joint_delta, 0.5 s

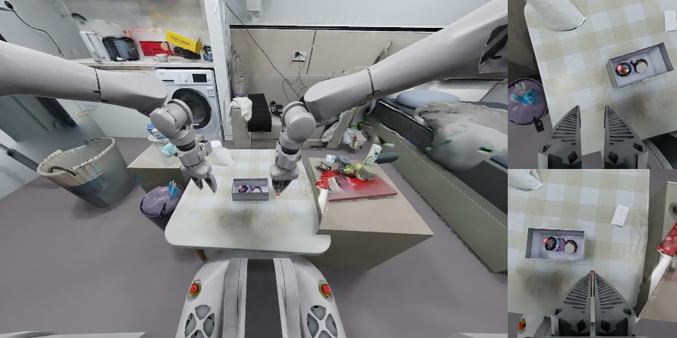R joints 72 -32 -134 -113 175 -18 -52, 454 -84 126, 14 1 -99, 6 -100 0, 5. L joints -73 53 136 -108 -148 50 41, 463 228 126, 12 -3 -99, -29 -96 -1, 59. Base. Camera 45 24 603, 75 0 -66, 0 -100 0

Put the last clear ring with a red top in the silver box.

R406544596628500447445496 L500500500500500500500501 B500500500
